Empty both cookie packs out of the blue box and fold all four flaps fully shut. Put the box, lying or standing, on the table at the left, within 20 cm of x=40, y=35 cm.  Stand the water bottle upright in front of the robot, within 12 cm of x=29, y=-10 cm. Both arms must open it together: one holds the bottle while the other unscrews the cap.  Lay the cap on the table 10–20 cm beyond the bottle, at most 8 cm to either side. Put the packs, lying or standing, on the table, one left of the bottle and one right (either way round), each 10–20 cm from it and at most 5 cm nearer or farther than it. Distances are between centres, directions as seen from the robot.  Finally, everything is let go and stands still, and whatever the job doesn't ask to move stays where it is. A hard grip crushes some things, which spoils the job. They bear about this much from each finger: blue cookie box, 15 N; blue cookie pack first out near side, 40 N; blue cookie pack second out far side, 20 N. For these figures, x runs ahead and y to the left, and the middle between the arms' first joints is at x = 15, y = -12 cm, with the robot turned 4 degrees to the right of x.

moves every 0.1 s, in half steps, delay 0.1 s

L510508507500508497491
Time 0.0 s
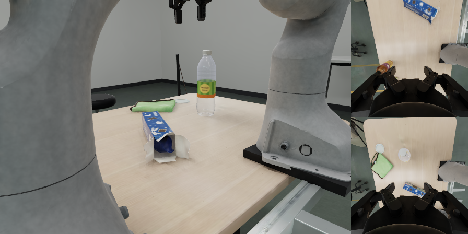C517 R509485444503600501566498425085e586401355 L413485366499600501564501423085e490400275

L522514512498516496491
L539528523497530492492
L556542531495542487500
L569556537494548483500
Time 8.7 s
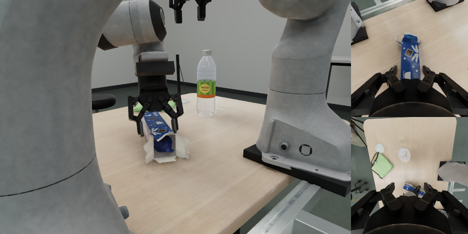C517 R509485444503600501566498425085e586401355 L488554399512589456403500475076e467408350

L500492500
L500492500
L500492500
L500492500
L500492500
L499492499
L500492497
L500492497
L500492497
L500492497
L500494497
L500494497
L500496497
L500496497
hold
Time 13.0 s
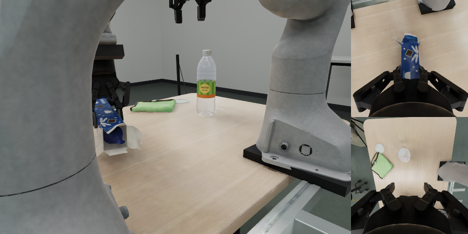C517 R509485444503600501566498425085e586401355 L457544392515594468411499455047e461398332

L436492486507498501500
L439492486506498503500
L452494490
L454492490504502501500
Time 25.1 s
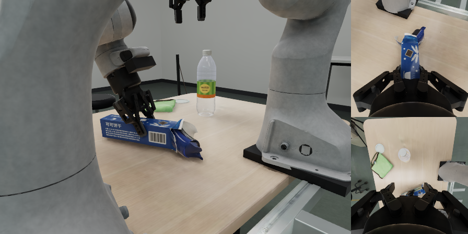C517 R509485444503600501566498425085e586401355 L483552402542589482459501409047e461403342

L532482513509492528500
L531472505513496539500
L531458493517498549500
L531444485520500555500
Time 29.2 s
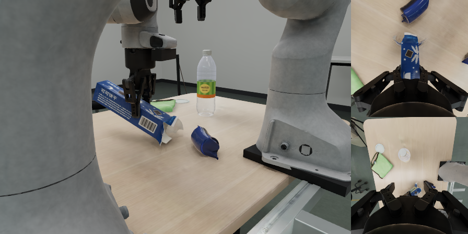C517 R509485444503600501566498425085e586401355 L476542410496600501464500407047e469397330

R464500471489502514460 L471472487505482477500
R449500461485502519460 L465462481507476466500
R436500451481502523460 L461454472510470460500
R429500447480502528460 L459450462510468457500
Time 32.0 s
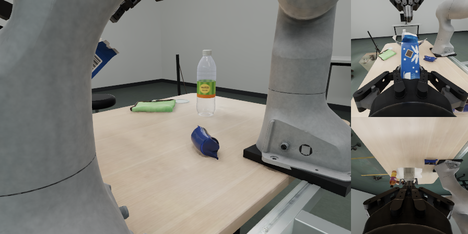C517 R463484406447573457562499422001e590398372 L443513391572542555559504419047e455393308

R484510499 L503498503500492486500
R486510500 L503500503500492489500
R487510502 L504500504501494490500
R489508503 L506500505500494492500
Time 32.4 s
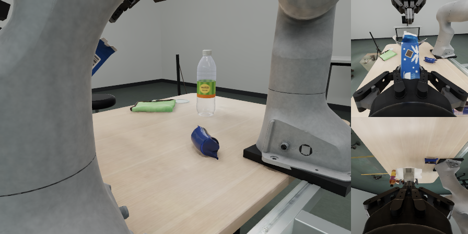C517 R462484405446572456562499422001e590397373 L442513391572540556560502420047e454394309

R490508505 L507500504500496492500
R492508503 L507500504500496492500
R493506504 L507500504500496492500
R492506503 L507500504500496492500
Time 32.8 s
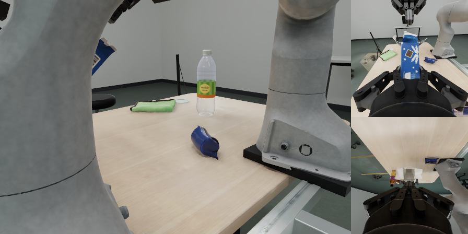C517 R462484405445571456562500422001e590397373 L442513391572540556561502420047e454394309

R493504504 L507502504500496492500
R492504503 L507502504500496492500
R494504503 L506502503498496493500
R493504502 L503502503500496494500
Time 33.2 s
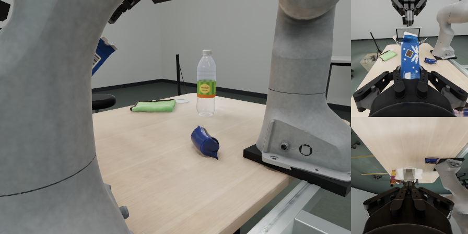C517 R462484405445571456562500422001e590397373 L443513391573539557561502421047e454394309

R493504502 L503500503500496494500
R494504503 L503500503
R494504503 L504500501
R493504504 L506500503
R494504503 L506500503
R494504503 L506500503
R494504503 L506500503
R494504503 L504500501
R494504503 L504502501
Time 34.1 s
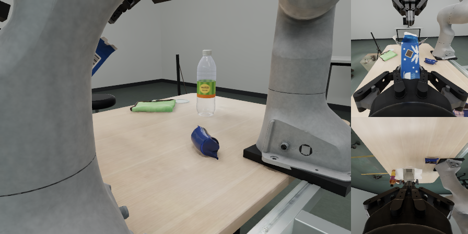C517 R462484405445571456562500422001e590397373 L443513391573538557561501421047e454394309

R494504503
R496504502
R496502502
hold
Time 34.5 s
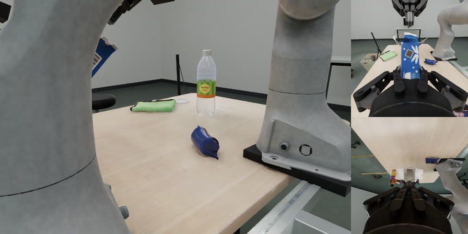C517 R461485406445571456562500422001e589397374 L443513391573538558562500422047e454394309

hold
R497496500
R497496500
R497496500
R499496501
R499496501
R499496501
R499496501
R507514507
R515530514
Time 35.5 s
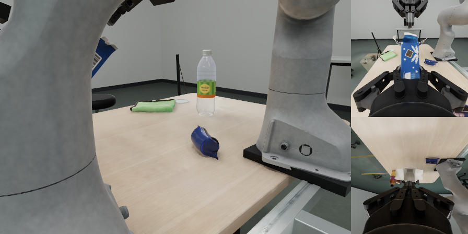C517 R461485406445571456562500422001e588397374 L443513391573537558562500422047e454394310

R526556522
R538578527
R533568520
R530568517
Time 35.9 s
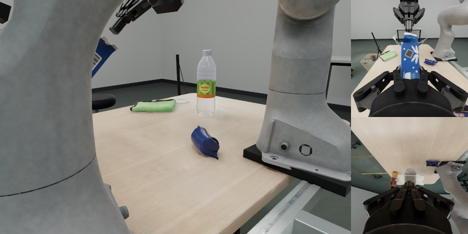C517 R464492409444571456563501422001e586396376 L443513391573537558562500422047e454394310

R527566515
R513570504
R500574492
R484560479
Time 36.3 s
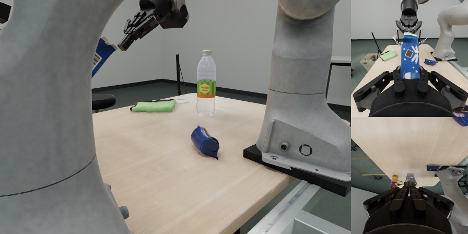C517 R467501411444570456562501422001e582395379 L443513391573537558562500422047e454394310

R476544472
R468506467
R458474466
R454458468
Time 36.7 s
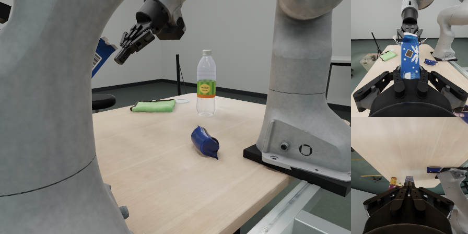C517 R464508407445571456563500422001e576393382 L443513391573537558562500422047e454394310

R455456469
R462474470
R469490471
R481500479
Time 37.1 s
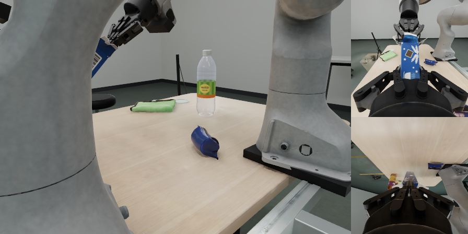C517 R458503404445571456563501423001e575393382 L443513392573537558562500422047e454394310

R490504488
R503486500
R516470509
R526450516
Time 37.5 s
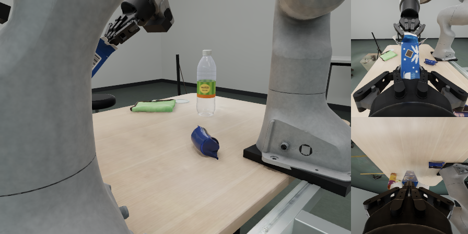C517 R456503403444570456563501422001e576393382 L443513391573537558562500422047e454394310

R536430523
R524416509
R511410491
R489408468
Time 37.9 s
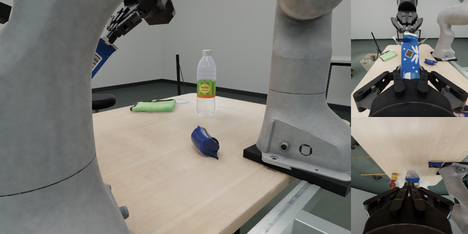C517 R457497406445571456562501422001e579394380 L443513392573537558562500422047e454394310

R474410451e536512462
R469424446e520508467
R467438447
R469472454
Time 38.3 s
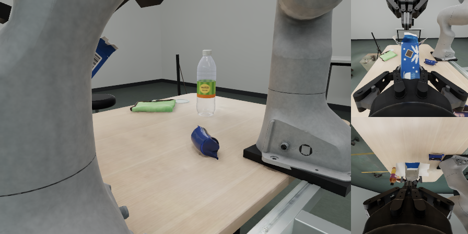C517 R452485401444570456562501422001e582395377 L443513392573537558562500422047e454394310

R469500457
R478522471
R484536482497502494499
R506546508
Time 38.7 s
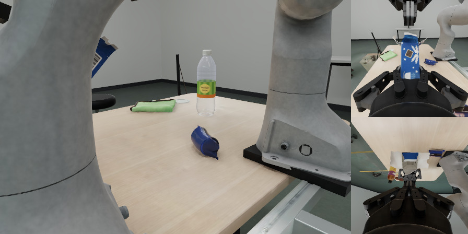C517 R447484395444570456563501422001e580394377 L443513392573537558562500422047e454394310

R526552530
R534552540
R538550544
R525544526
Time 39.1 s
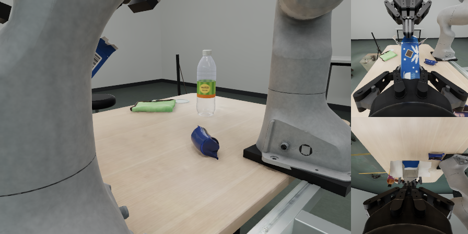C517 R449491398445571455563499422001e576393379 L443513392573537558562500422047e454394310

R512540508
R504528498
R501516496
R513498501
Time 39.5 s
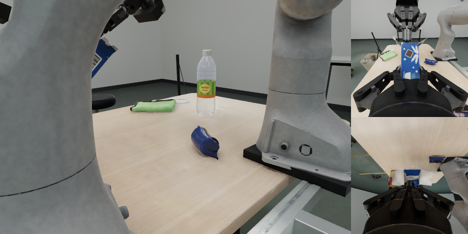C517 R451496400445570455562499422001e574393380 L443513392573537558562500422047e454394310

R524484509
R544468511
R566452515
R567450508
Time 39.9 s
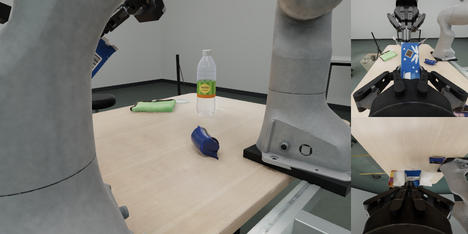C517 R452496402445571455563500422001e575393380 L443513392573537558562500422047e453394310

R564454499
R558464488
R553474484
R549480486
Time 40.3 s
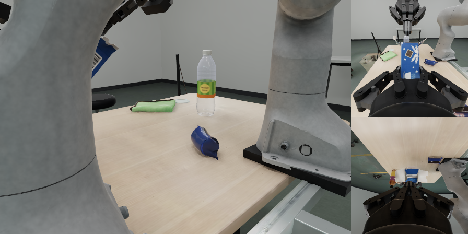C517 R456491404444570455563500422001e581395377 L443513392573537558562500422047e453394310

R543486489
R538488492
R534490493
R532492492
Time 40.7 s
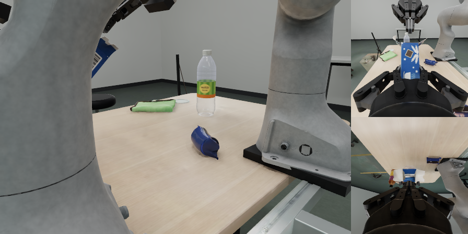C517 R458490403444570455563500422001e584395376 L443513392573537558562500422047e453394310

R531492493
R529492492
R529490492
R529490492
R529490492
R529490492
R529490492
R525490494
R520488494
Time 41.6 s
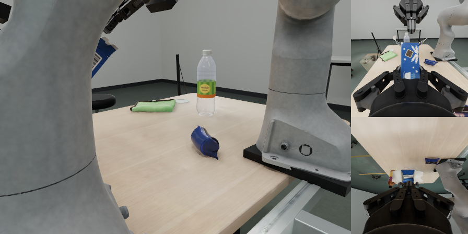C517 R460490403446571455563498422001e585396375 L443513392573537558562500422047e453394310

R511490497
R506494497
R501496499
hold
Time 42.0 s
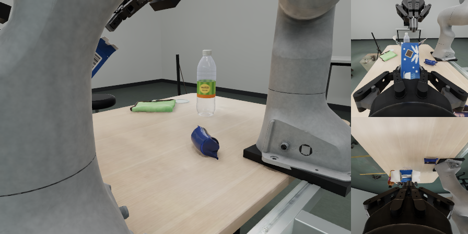C517 R462489402445570455562499422001e589397373 L443513392573537558562500422047e453394310

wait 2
R515504484
R532508469
R549516450
R564520437
R559516446
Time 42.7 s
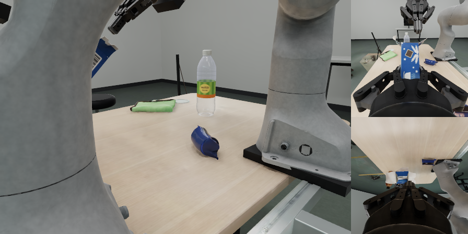C517 R466491398447571454563498422001e592399371 L443513392573537558562500422047e453394310

R542522449
R525528452500504506499
R501538458500504506499
R479546461500504506499e475484518
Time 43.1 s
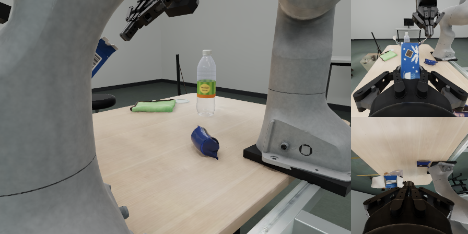C517 R473495391447571454563498422001e601403367 L443513392573537558562500422047e453394310

R464536488e444468527
R455528518
R444520554
R430516577
